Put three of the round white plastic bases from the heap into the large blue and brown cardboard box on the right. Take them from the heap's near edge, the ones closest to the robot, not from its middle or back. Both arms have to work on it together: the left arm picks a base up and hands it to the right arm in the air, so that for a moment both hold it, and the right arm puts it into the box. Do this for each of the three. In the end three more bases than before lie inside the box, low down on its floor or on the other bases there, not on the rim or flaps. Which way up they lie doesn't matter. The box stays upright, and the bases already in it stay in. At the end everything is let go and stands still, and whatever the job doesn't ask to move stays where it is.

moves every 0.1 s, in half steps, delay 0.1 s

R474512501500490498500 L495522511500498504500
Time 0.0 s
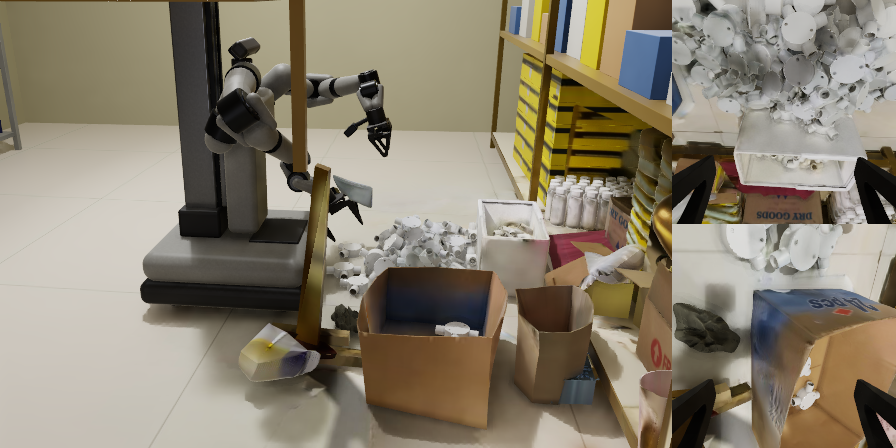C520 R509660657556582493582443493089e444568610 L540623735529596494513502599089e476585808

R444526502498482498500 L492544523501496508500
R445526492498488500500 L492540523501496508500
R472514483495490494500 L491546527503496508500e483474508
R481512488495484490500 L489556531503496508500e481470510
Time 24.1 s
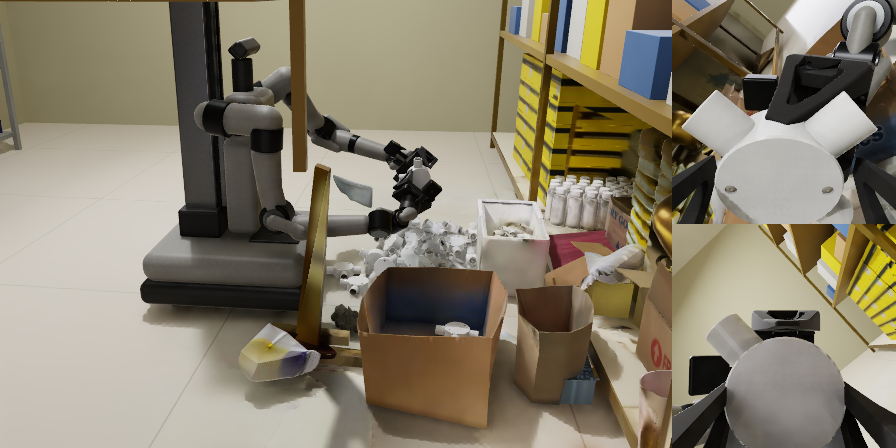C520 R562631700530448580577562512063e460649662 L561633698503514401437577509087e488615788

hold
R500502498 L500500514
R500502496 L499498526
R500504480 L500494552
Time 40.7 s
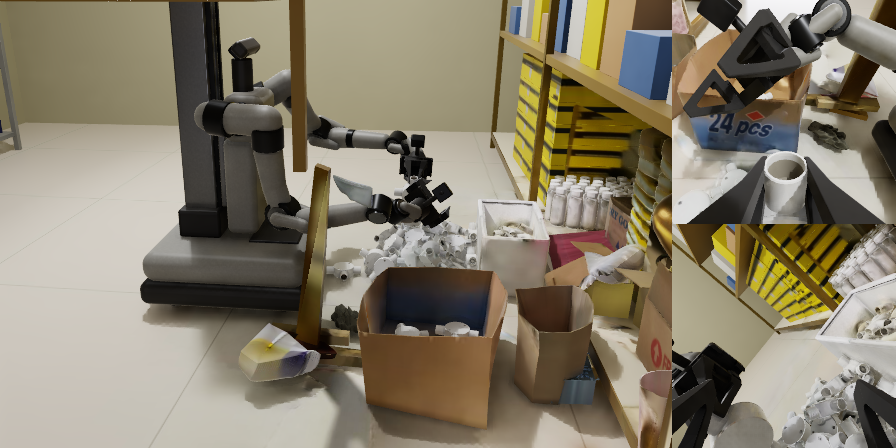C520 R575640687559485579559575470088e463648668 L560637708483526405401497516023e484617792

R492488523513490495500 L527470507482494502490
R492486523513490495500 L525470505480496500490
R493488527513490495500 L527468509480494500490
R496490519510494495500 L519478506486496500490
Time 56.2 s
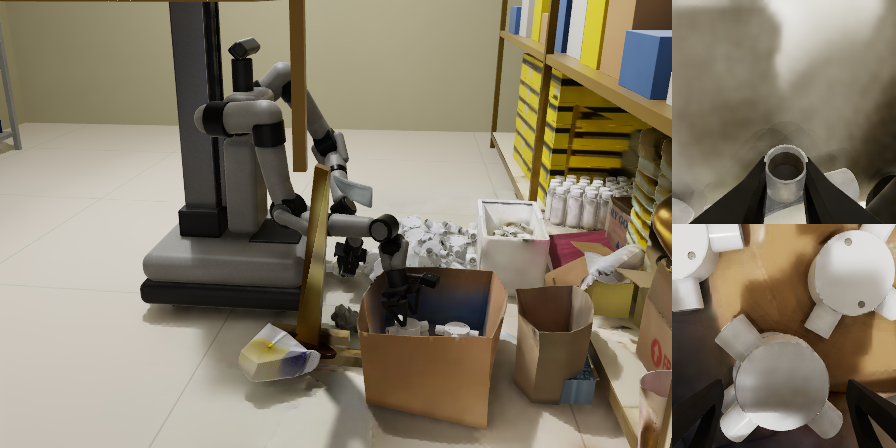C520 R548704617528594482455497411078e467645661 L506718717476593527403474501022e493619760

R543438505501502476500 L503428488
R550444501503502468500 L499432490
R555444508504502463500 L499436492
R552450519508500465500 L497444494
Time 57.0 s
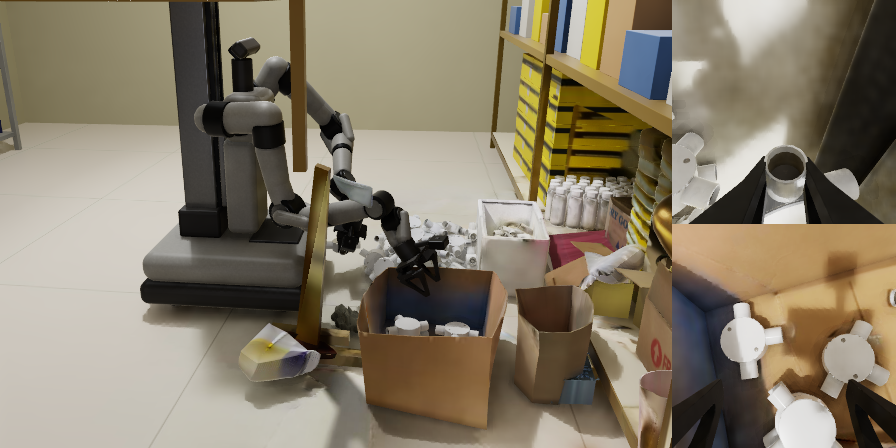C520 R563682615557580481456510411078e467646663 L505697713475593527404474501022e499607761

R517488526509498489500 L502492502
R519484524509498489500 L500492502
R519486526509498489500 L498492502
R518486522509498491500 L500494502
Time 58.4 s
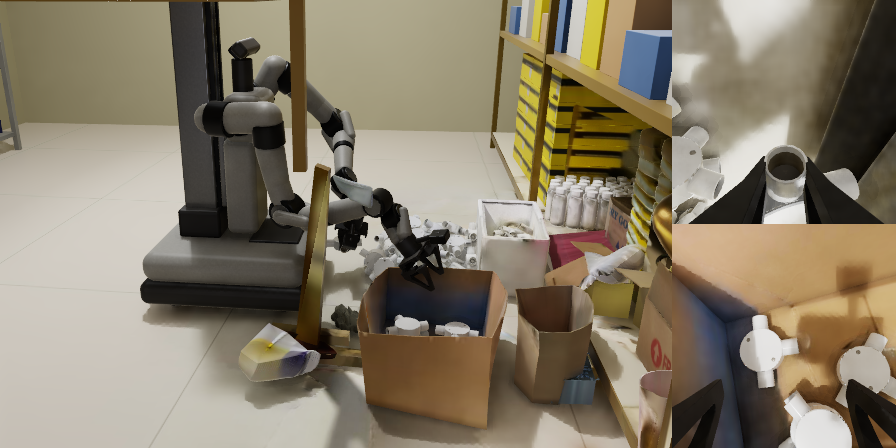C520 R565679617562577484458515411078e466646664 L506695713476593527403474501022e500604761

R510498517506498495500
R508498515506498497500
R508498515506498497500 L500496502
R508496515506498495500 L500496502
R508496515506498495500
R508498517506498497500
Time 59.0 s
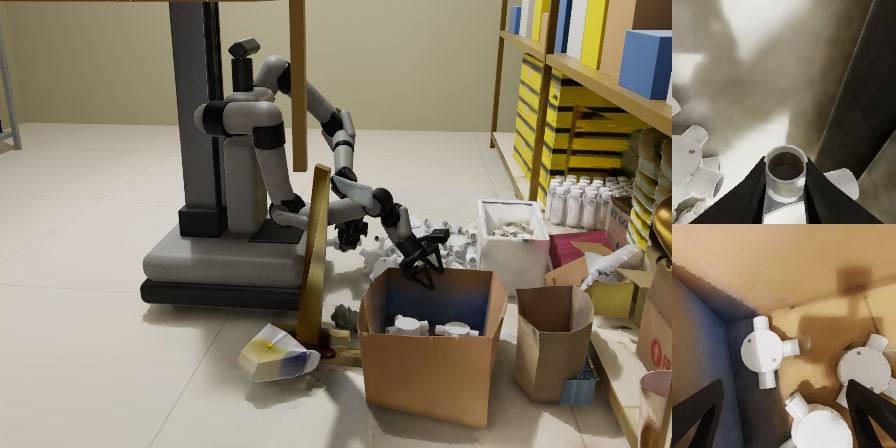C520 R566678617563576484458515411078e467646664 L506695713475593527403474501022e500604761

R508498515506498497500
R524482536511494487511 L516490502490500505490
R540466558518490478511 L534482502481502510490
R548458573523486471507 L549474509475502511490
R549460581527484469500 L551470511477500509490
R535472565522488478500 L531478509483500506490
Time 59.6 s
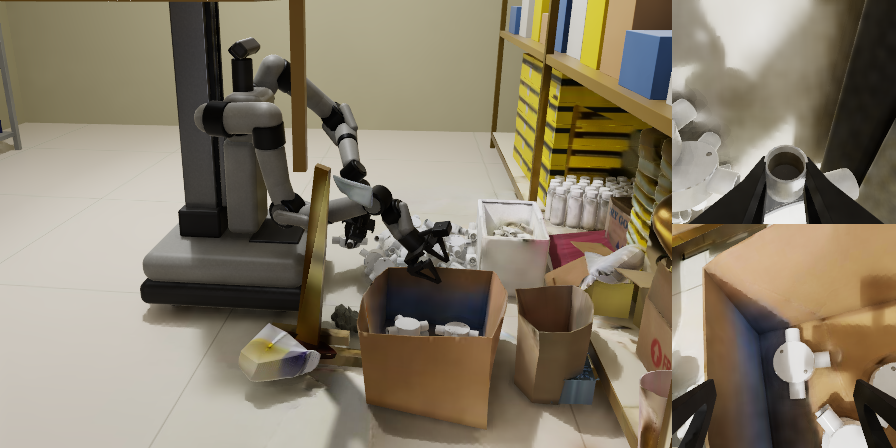C520 R571673624572569494466528410088e467646666 L512692713469594516405468506022e500600767

R531472565520486480500 L531476507483500506490
R536462575524482475500 L535470504477500509490
R531466565520484478500 L537472508480498504490
R525466564520484480500 L538468514480496504490
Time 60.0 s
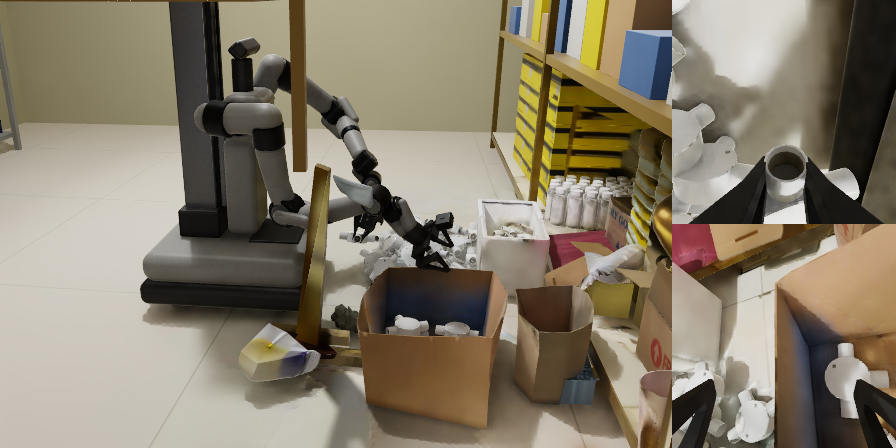C520 R577669634580559508479541411088e466647667 L518687714465594503407465511022e498596774

R524462574524480477500 L535464508473498509490
R523464564520482480500 L535470506478498504490
R519464560522482480500 L536470514480498504490
R518460571526478477500 L535460510473500507490
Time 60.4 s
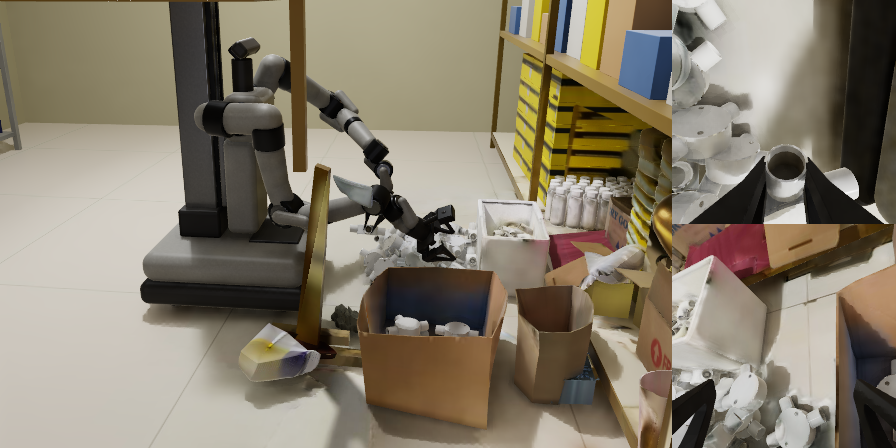C520 R580664644585548523494552415088e465647668 L525680715462592489408463516022e496593781

R512470557520484484500 L535466508480498504490
R508472557518484484500 L538470520482494502490
R507466570524478479500 L537458510472498505490
R506472558520482484500 L533466509478498502490
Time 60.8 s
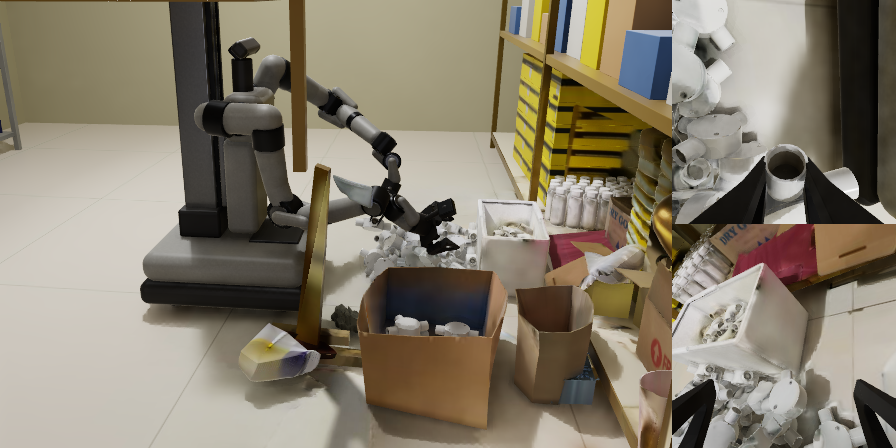C520 R582658654586535538510562422088e465647668 L531673715458587474410463522022e495591785

R502474552519482488500 L536468516480496502490
R501468562522478484500 L537456508472498503490
R501472550519482486500 L535462506478498500490
R497476547517484488500 L536466514480496500490
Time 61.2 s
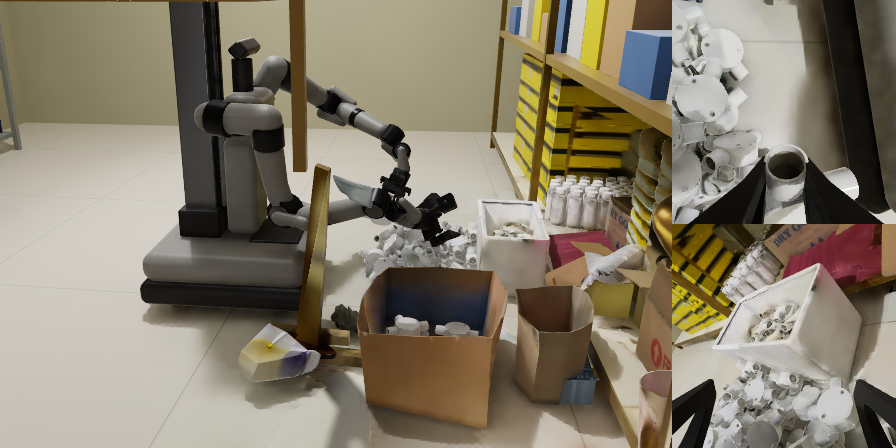C520 R582653664583521552525569432088e464648668 L538664716457581459410466527022e493591788

R492472553521480486500 L539454504472498501490
R493476547519482488500e495502490 L535462504478496500490
R491480545517482488500e495502488 L533464509478496500490
R489476547519480486500 L536452502470498501490
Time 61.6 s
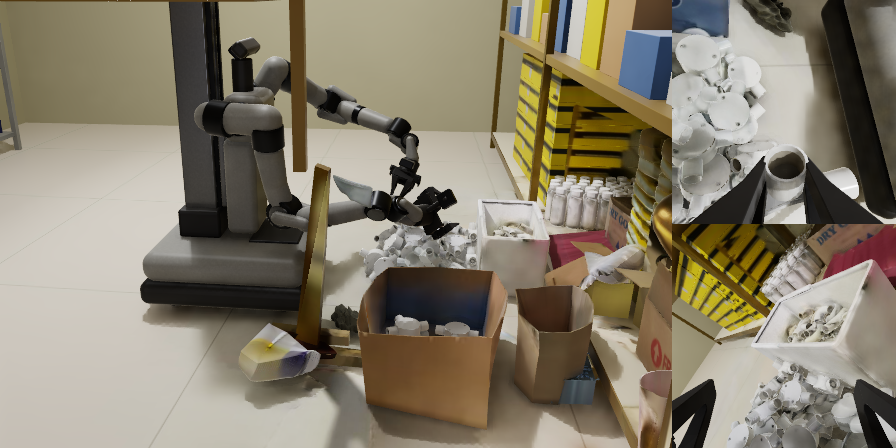C520 R581648673577508563538574444088e464648668 L545656716458573447410470530022e492591790

R490476541517484488500 L532464503478496500490
R488476541517484490500 L532464501478496498490
R485472546521480488500 L538452494470498499490e507502491
R488478541517482490500 L532462499478498498490e507496491
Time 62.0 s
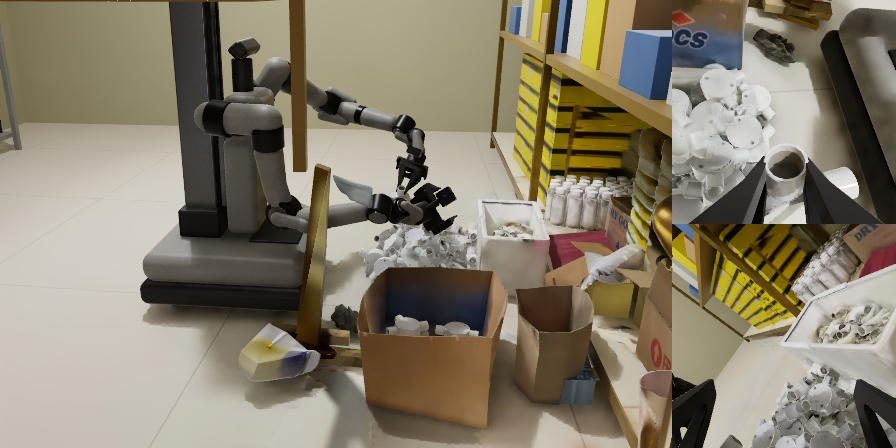C520 R580644680570496571549576457088e464648667 L551648716458563434409475534022e493593790

R488478538515484490500 L534462500479496496490
R482470542519480488500 L542444494471496495490
R477466553523476487500 L550438493465494496490
R481470544521480488500 L540452496470496497490
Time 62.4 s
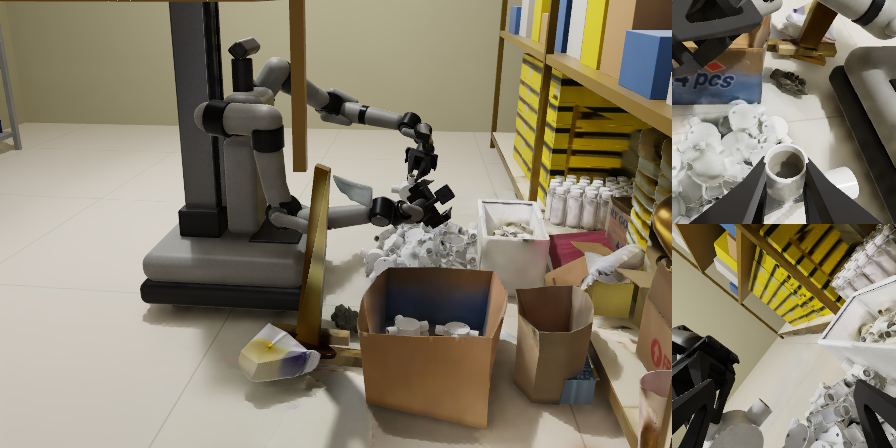C520 R576641689560483578558577472088e464648667 L559637716462551423408484535022e494594788

R489474527513488491500 L521476494480498498490
R490476523511488493500 L517478494484498498490
R490476523511488493500 L522472496484498498490e509496487
R489478525511488493500 L522472500484496498490e510494485
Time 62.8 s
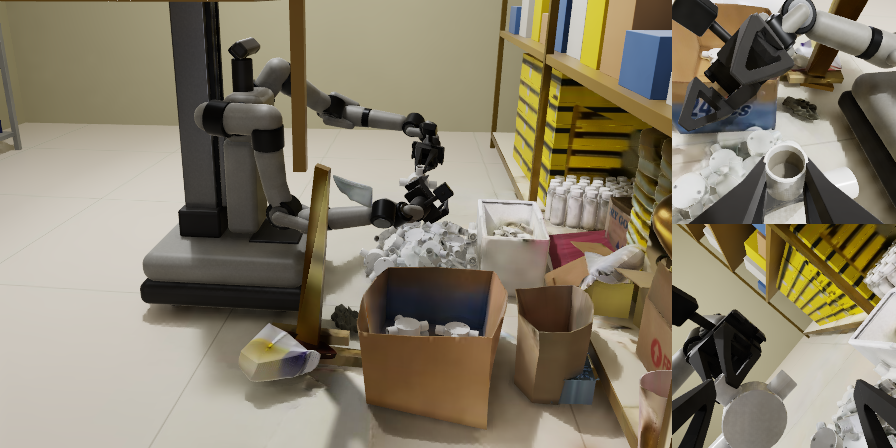C520 R574638694552474581563576484088e464648667 L564631714464539416407489535022e496596785

R490480517509492493500 L516480500488498497490
R493482513509492493500 L514480499490500497490
R494484515508492495500 L514482497490498497490
R494486515508494495500 L514482500492498497490
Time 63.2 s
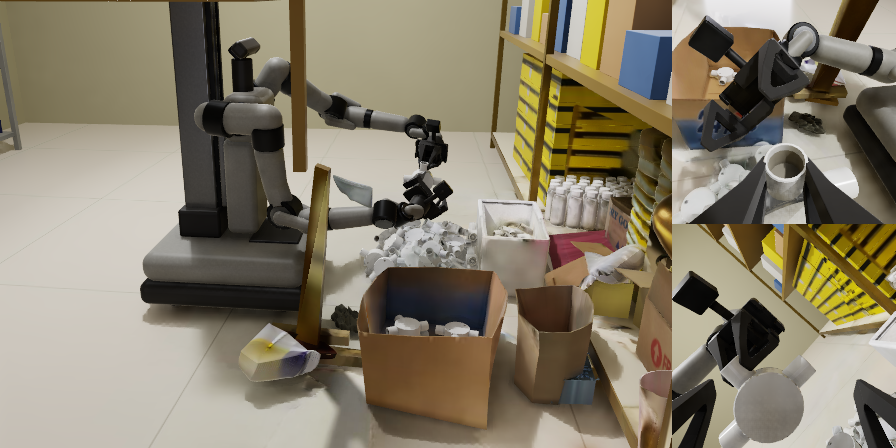C520 R572636697547469583566575491088e464648667 L567628714465533412407492535022e497596783

R493482511508494495500 L512484501492498497490
R493482511508494495500 L510486501492498497490
R495486511506494495500 L508488501494498497490
R495486511506494495500 L508492501e504490496
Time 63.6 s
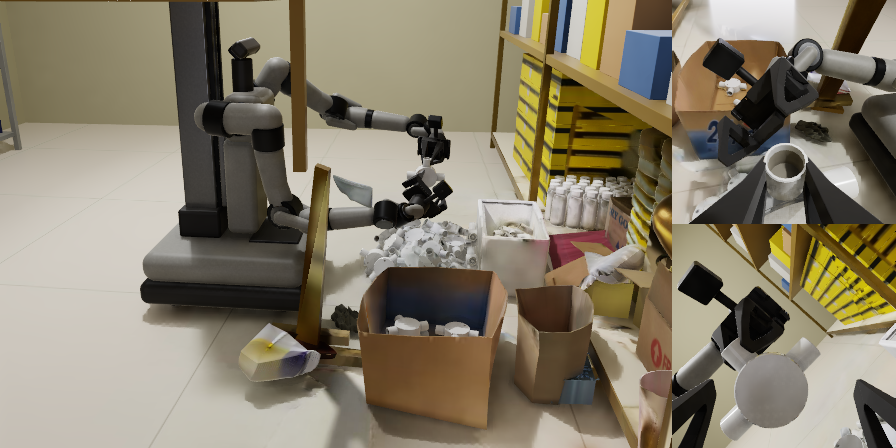C520 R572636699544466583567574495088e465647667 L568625713466529411406496534022e498596782

R495486507506496495500 L506494501496498498490e503488494
R496488504 L504494502
R496488504 L504494502
R498490504 L504498504
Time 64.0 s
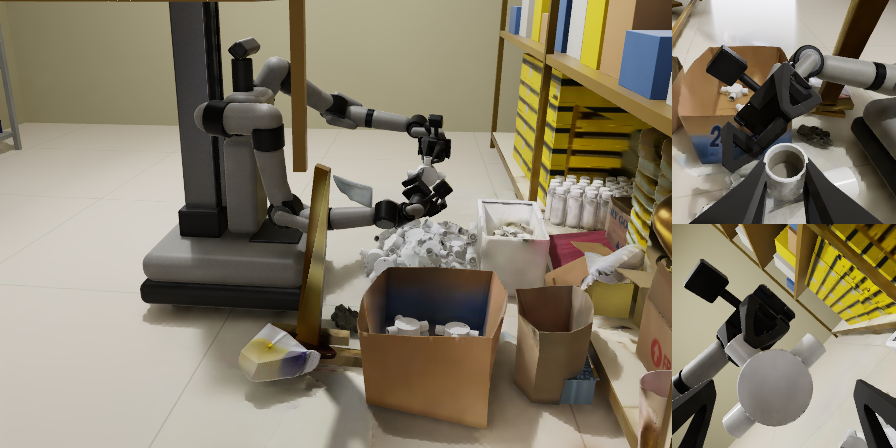C520 R571635699543465583568574497088e465647667 L569624713466527410406496534022e498595781

R498490502 L504500504
R496490504 L504500504
R496490504 L504498504
R498490502 L504498502
R498488502 L504498502
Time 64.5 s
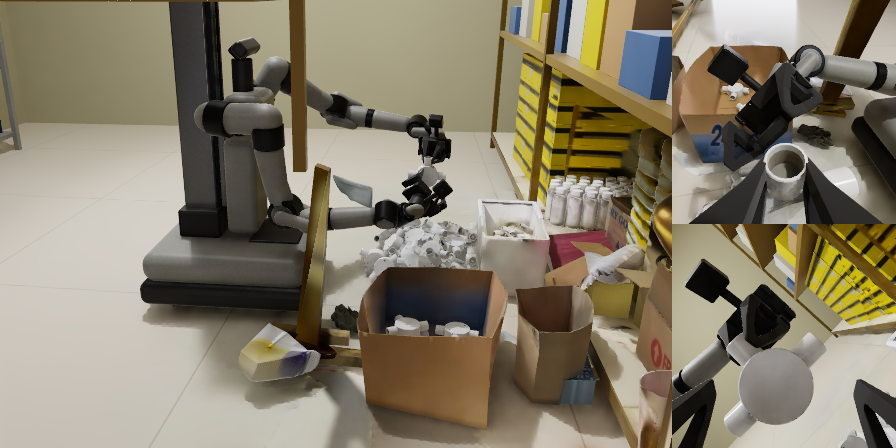C520 R571635700543465583568574497088e465647667 L569624714467527410406496534022e499595781

R498490502 L504498502
R498490502 L502498502
R498490502 L502498502
R498490502
R498490502
R498492502
R498494502
R500496502
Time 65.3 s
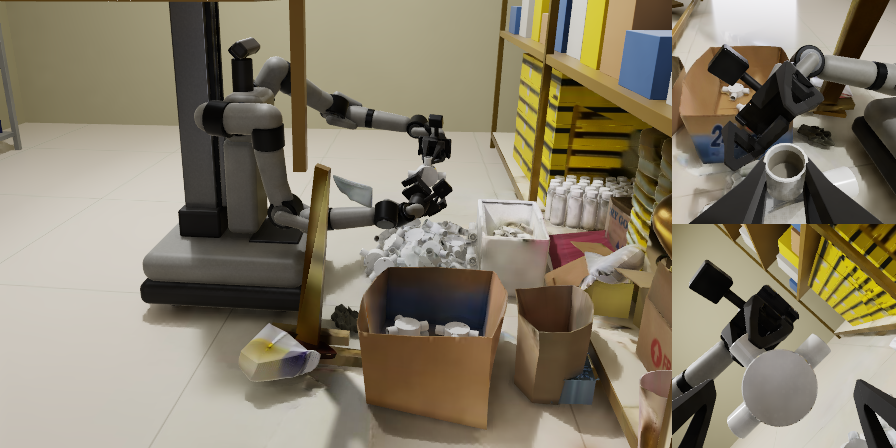C520 R571634700542463583568573498088e465647667 L569624714467527410406497534022e499595781

R500496502
R500496502
R500496500
R500496500
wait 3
L506500481
L510500461
L503500437
L498498428
L496502442
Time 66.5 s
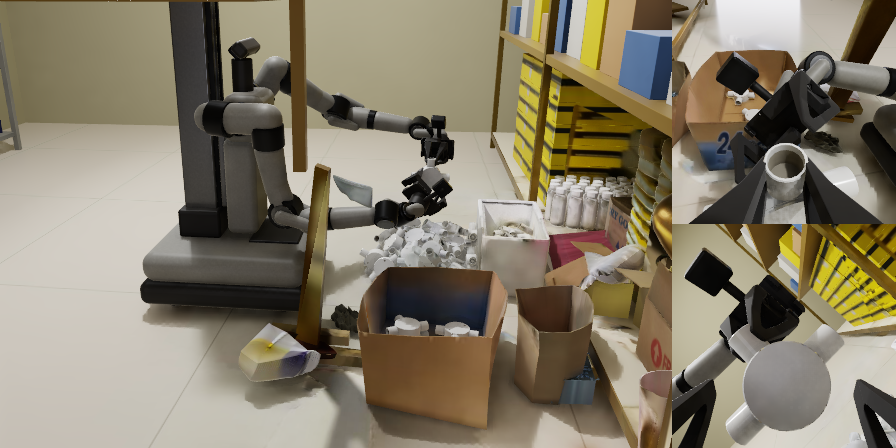C520 R571634700542463583569573498088e465647667 L571624707468526409405498532022e500596777

L493504452
L495502470
L496502482
R500500500500500500460 L495502490
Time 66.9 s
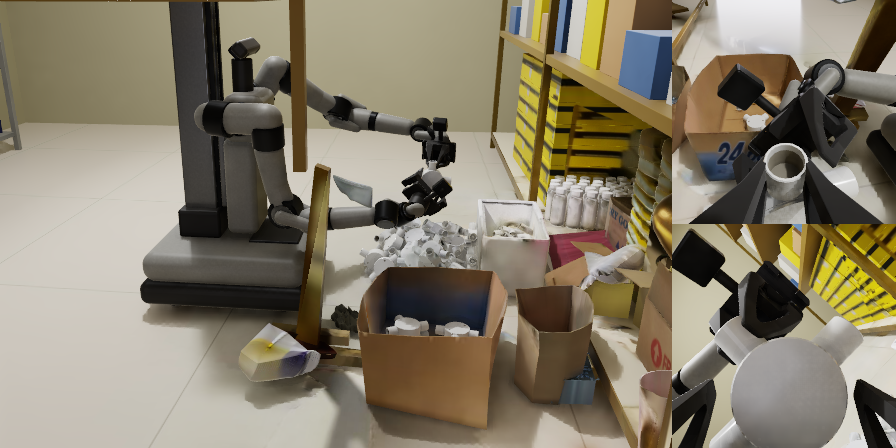C520 R571634700542463583569573498088e465647667 L571624699468526409405498532022e501596775

R500500500500500500460 L495504494
R500500500500500500460 L496504496
R498498502500500500460 L498504498
R498498502500500500460 L498504498
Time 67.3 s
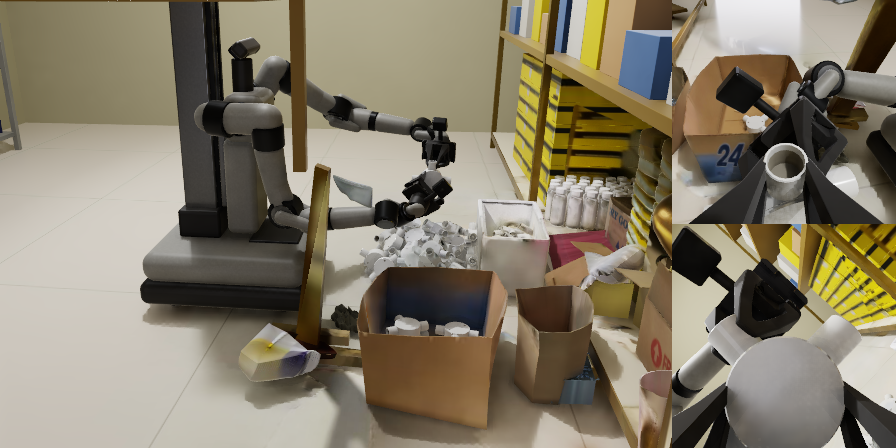C520 R571634700542463583568573498063e465647667 L570623699468526409406498533022e501596774

R500500500500500500460 L498504496
L498504496
L498504498
L500504498
L500504498
L500504500500500502529
L498504498500500502529
L498502498500502500526
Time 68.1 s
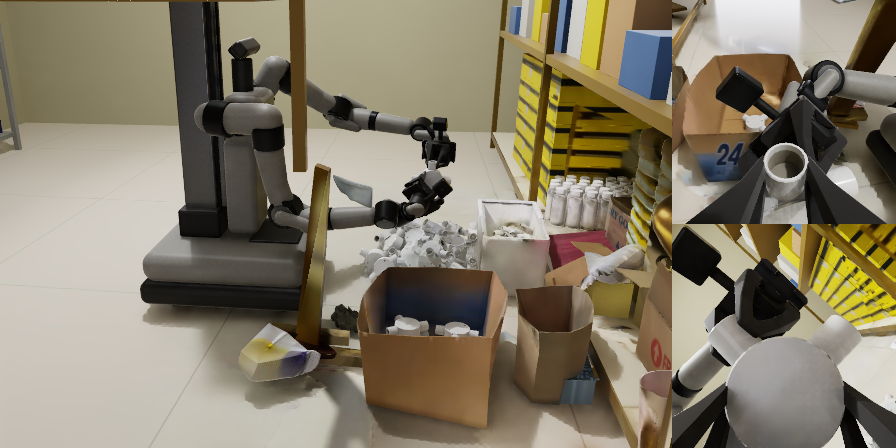C520 R571634700542463583568573498063e465647667 L570624698467527409406497533033e501596774

L500502500500500500507
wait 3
R500500498 L501496512
R500500496 L503494524
R498500480 L505486550
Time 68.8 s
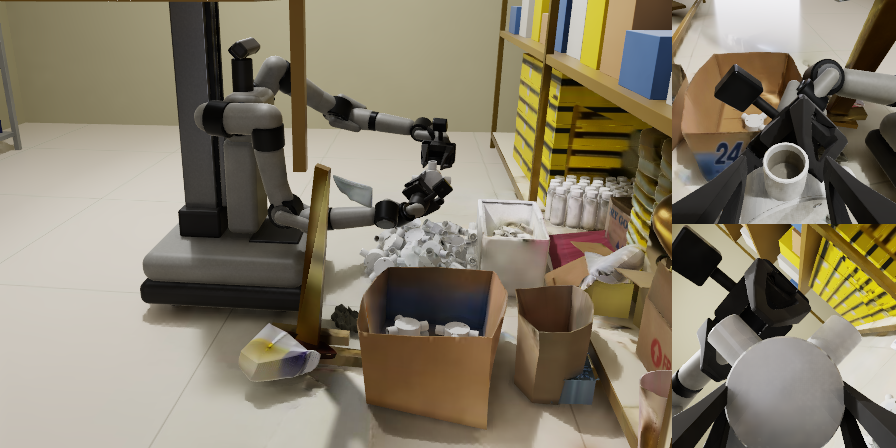C520 R571634700542463583569573498063e465647667 L570624699467527409406497533049e501596775

R496500466 L505480570
R499502470 L508480551
R506508465492506505490 L508484551498500498540
R512510461489510507490 L504482554498502498540
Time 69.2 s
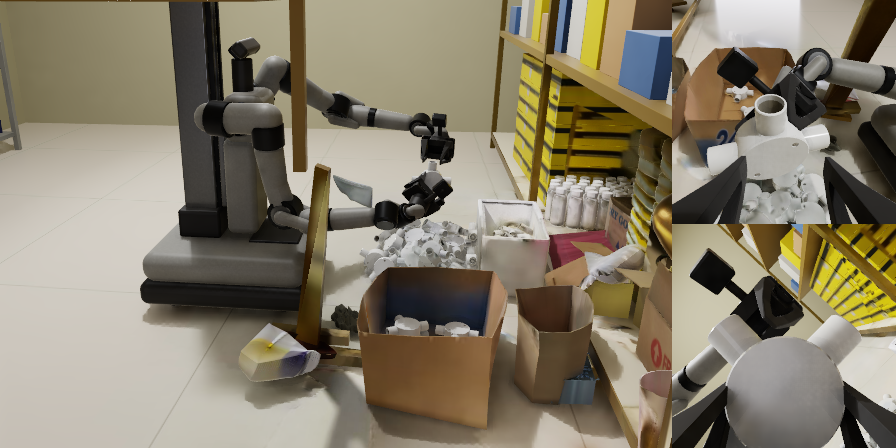C520 R571634696541463583569573498063e465647666 L571622709467528410406496533055e500594778

R522514445481520510490 L506480556498500498528e497480510
R528518445475524513490 L508484553500498500508e499480508
R530522444473526515490 L503488528
R532524442471526515490 L499492508
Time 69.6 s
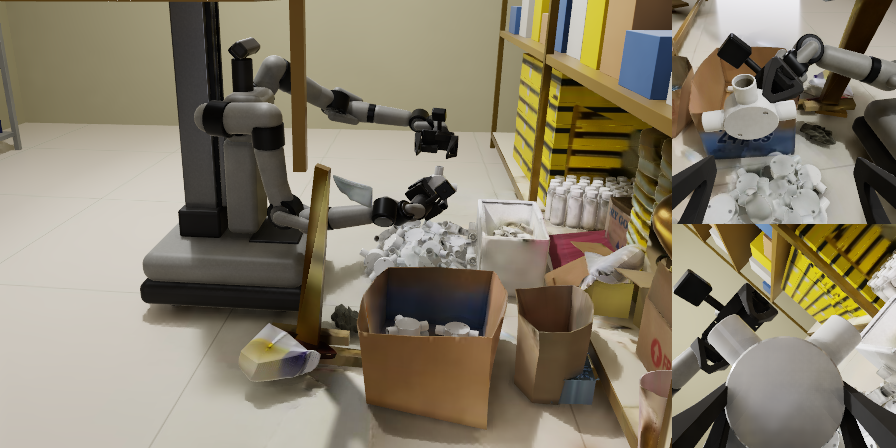C520 R575636688553476581562576481063e465647664 L572620718468528409405496532088e500591780

R532522440471528515490 L498494500
R532518440473528515490 L498494502
R531520436476530517490 L500494502
R530520440476530517490 L500494500
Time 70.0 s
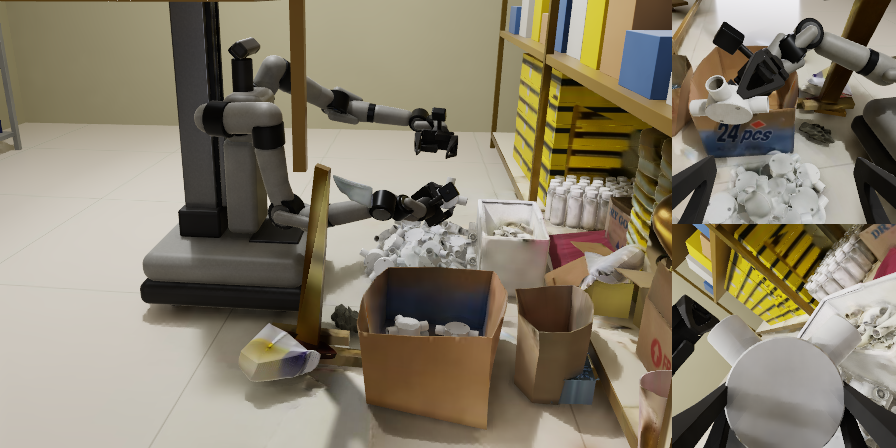C520 R580641676569498573548576456063e466646664 L572620718468528410406496532088e500591780

R528514443476530517490 L498494500
R526512441478530516490 L498494500
R521514433478530516490 L498494502
R517518434478530516490e512492501 L500494502
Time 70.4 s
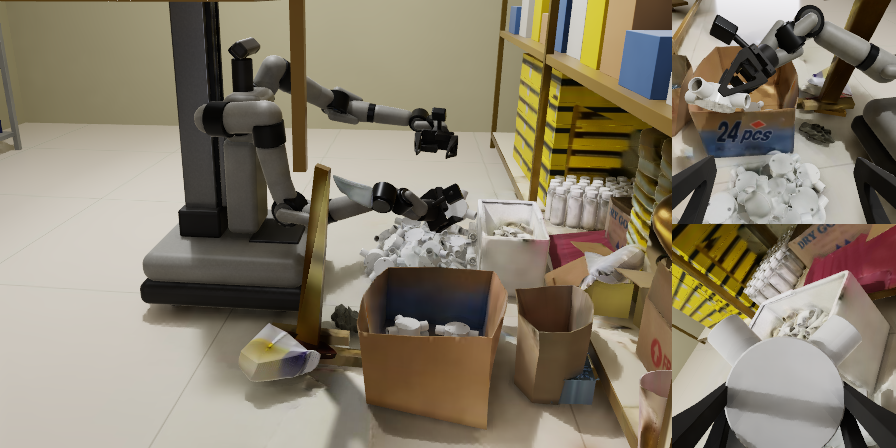C520 R585646664580519556528571435063e468645664 L572620718468528410406496532088e500591780

R513520430478530516490 L500494500
R508520427480530516490 L498494500
R502526421478530518490 L498494500
R496530426480528518490 L498494502
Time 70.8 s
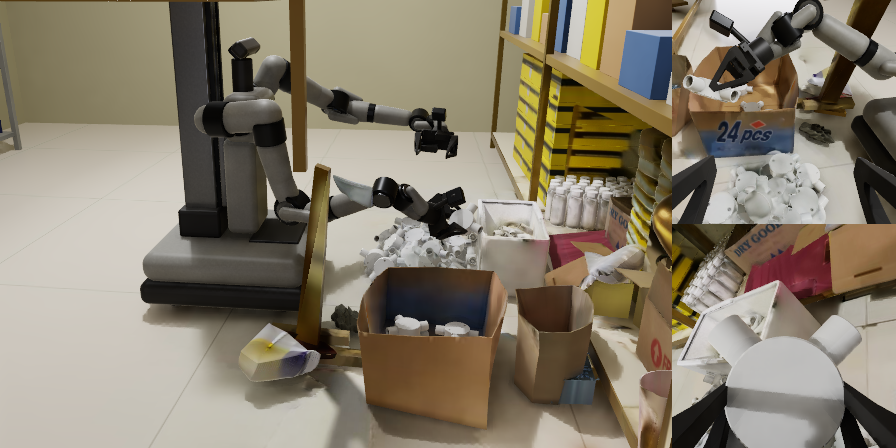C520 R587651650586537535506561421063e470643664 L572620718468528410406496532088e500591780

R499518458489518511490 L500494502
R495520454489520511490 L500494500e503492494
R492528445488524515490 L498494500
R490528449489520513490 L498494500
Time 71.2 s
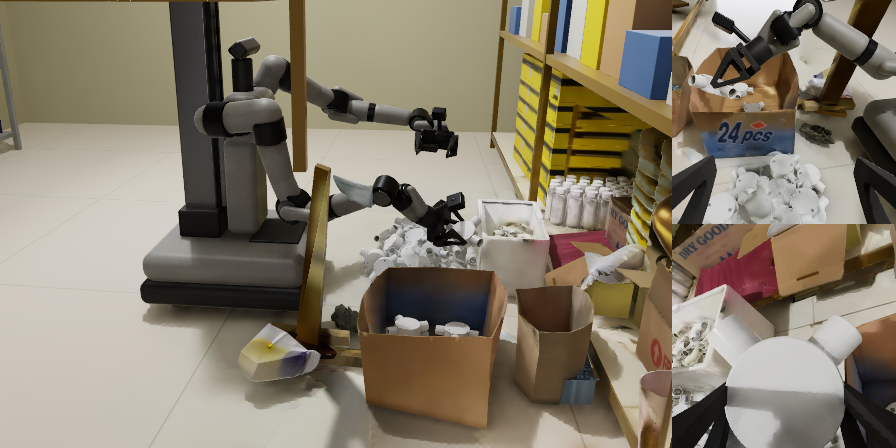C520 R586656639586548518489551415063e471643664 L572619718468528409405496532088e500591780

R487530453489518513490 L500496502
R484536447488522515490
R482536446488522515490
R481536450489520513490 L498496500
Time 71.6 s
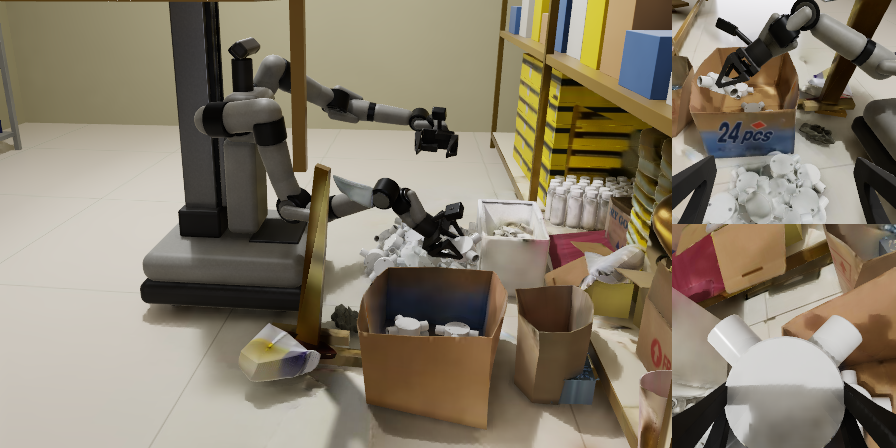C520 R582662628582558502473541413063e472642664 L572619719468528409405496532088e500590780

R479540450489520513490 L498496500
R474546446490522515490 L498496500
R473550453490520517490 L498496500
R471554457490518517490 L498496500
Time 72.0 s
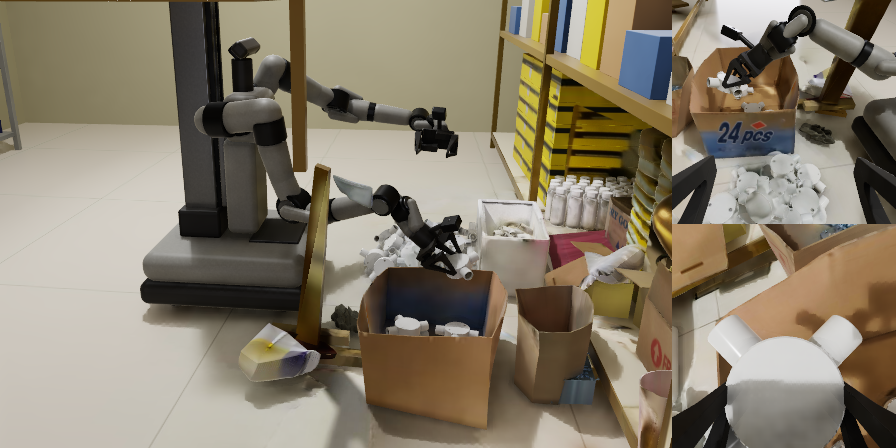C520 R578670618575565487459530414063e472642664 L572619719468527409405496532088e500590780

R471552459490516515490
R479534470493512511490
R479532476495510509490
R479534474495510509490
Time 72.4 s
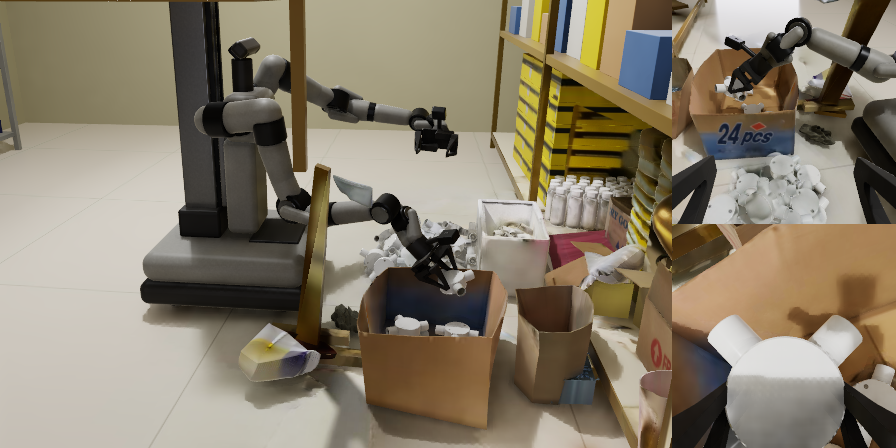C520 R574677612568570478451521416063e472642664 L572619719468527409406496533088e500590780

R477534474495510509490
R480528478497508508490e505498513
R484522480497508506490e508496515
R489524493500506504490
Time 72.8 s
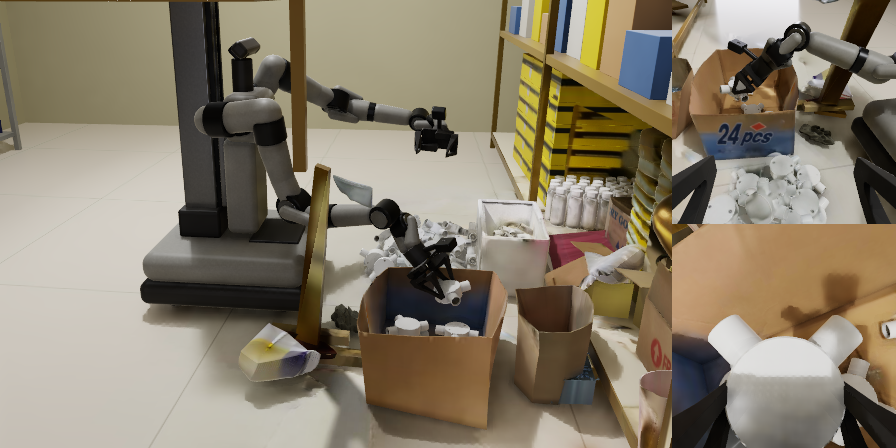C520 R570682606563572471445515418063e472642664 L572619719468527409406497533088e500590780

R498514504500502502490
R496512500
R494514499498504504490
R491516495498506504490e507496513
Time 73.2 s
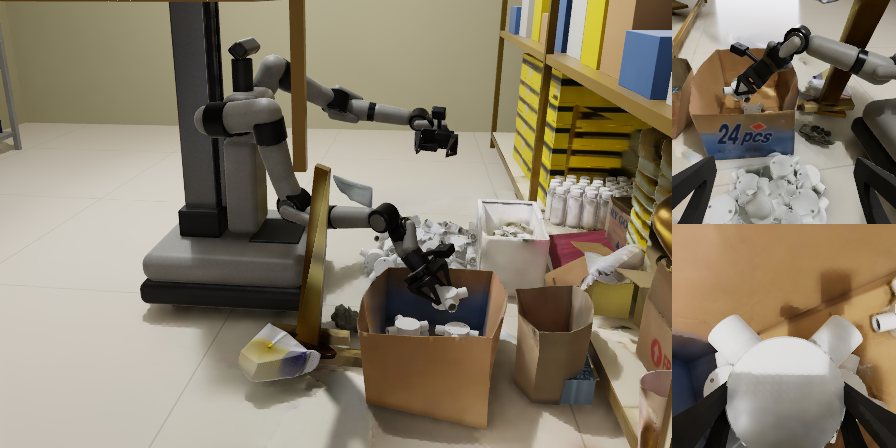C520 R569684605562573470444513418063e472642665 L572619719468527409406497533088e500590780

R494514497
R500506504
R505502508
R503502508
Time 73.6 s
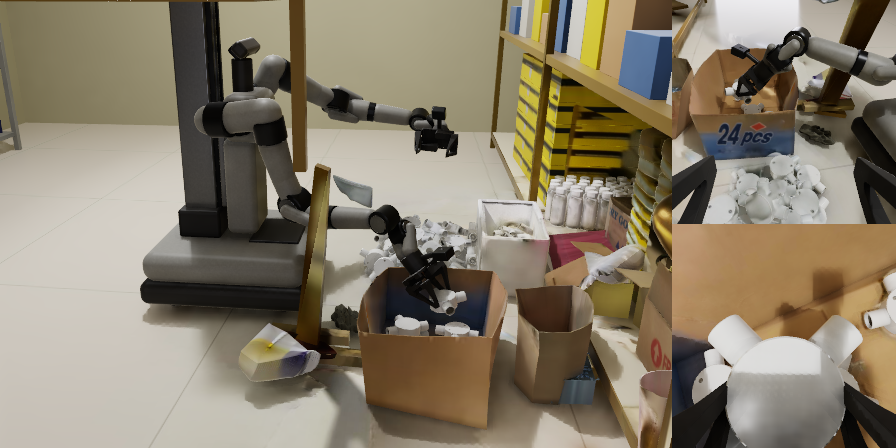C520 R568686604559573467442511419063e472642666 L572619719468527409406497533088e500590780

R503504508
R503504506
R501504506
R501504506
R501502506
R501504506
R501504506
R501504506
R501502506
R501504506
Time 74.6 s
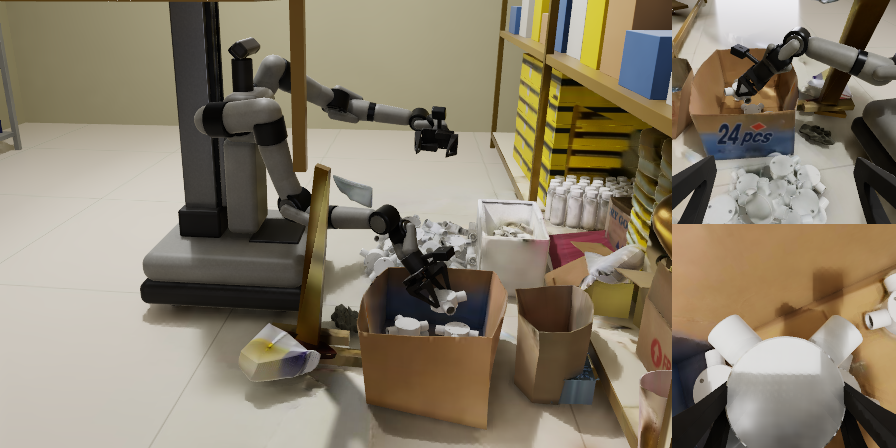C520 R568686604560573468442511419063e472642666 L572619719468527409406497533088e500590780

R501502506
R500502504
R500504504
R500504504
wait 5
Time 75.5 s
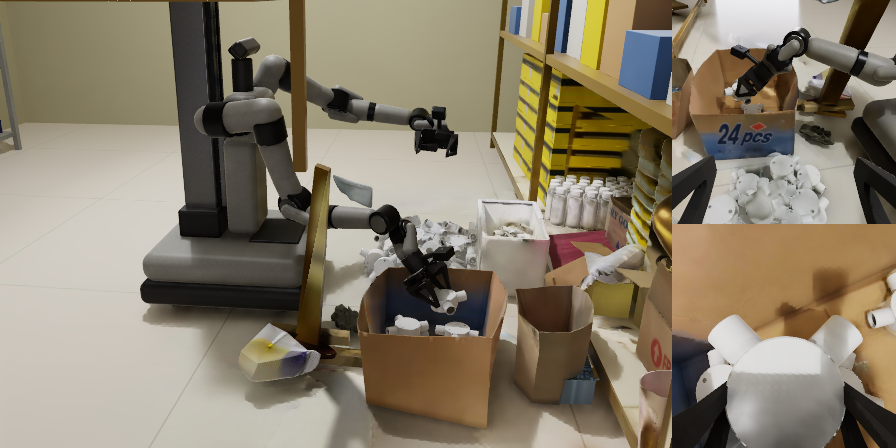C520 R568686605560574468442512419063e473642666 L572619719468527409406497533088e500590780

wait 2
R489514487496502504490
R477530472495504509490
R466546465493508513490
R461552460489510513490
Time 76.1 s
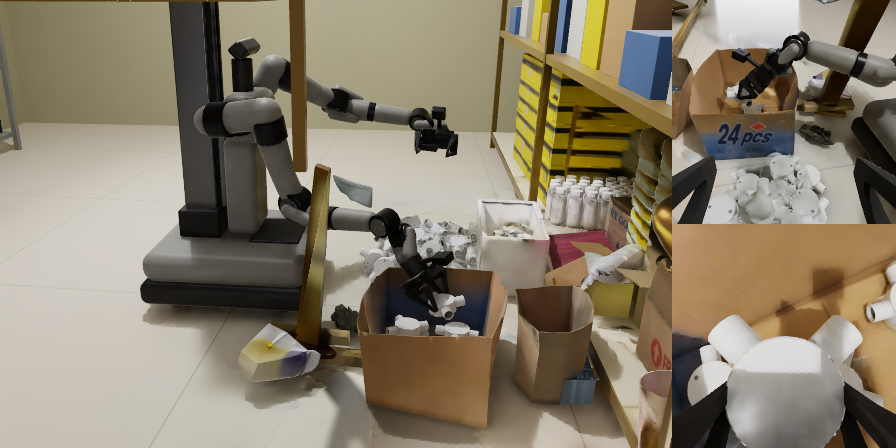C520 R566690604557575467441510420063e473642666 L572619719468527409406497533088e500590780

R466552461489508513490
R470554465489508511490
R476556468491506507490e509490493
R485556473494502505490e513486489
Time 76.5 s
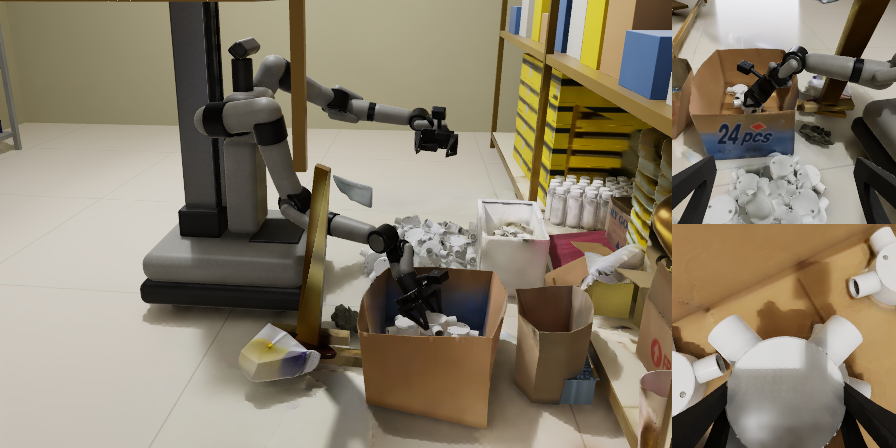C520 R561702600550577461436502423063e473641666 L572619719468527409406497533088e500590780

R495544488
R508528503
R505504491
R500494484
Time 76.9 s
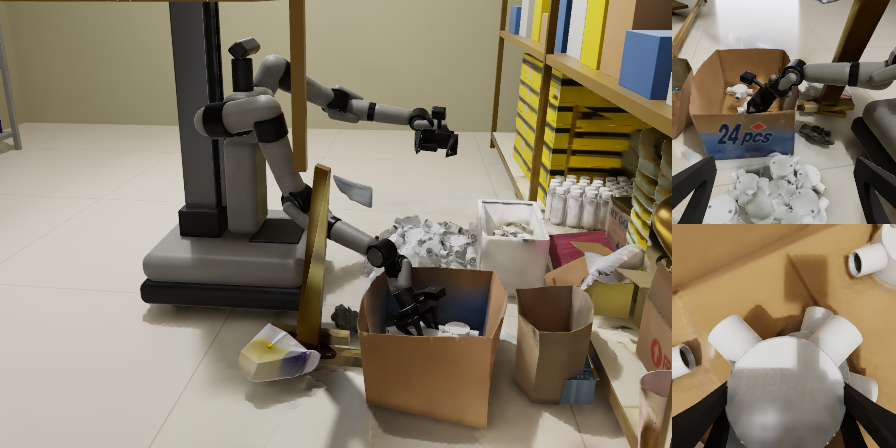C520 R560711600549578461436501423063e475639664 L572619719468527409406497533088e500590780

R496492480496502500517
R494494481496502500517
R496492480496502498516
R494494483
